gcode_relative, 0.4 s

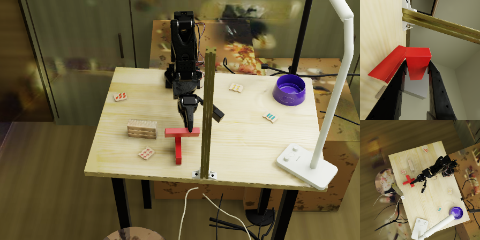R 236 22 66, 93 8 -37, 36 12 93, 27. Camera 1051 28 991, -67 -2 -74, -3 100 -1

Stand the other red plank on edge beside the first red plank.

G91 G1 X0.0 Y-6.7 Z-2.2 A4.7 B-6.6 C-3.4 S16.4
